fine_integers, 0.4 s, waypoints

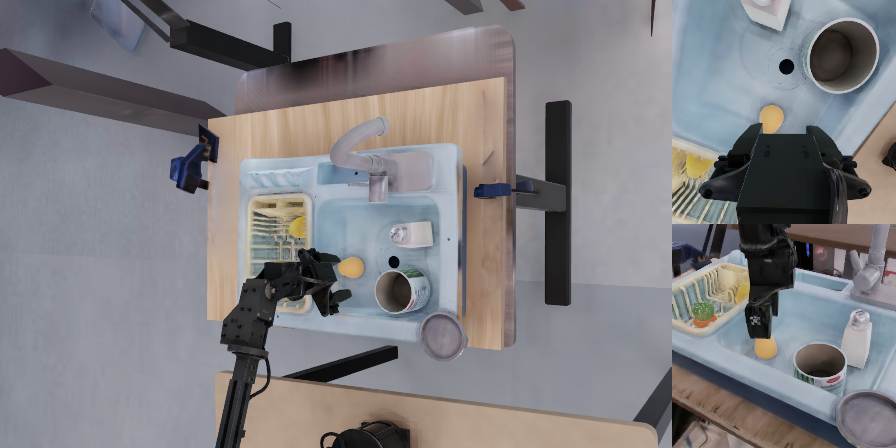R 279 -3 101, 1 1 -100, -92 -39 -1, 41. Camera 326 -515 820, 4 58 -82, -3 -82 -58
27866,-305,10130,-26154,17233,-34,4148

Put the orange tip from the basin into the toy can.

28937,1004,7310,-21552,22829,-111,4230
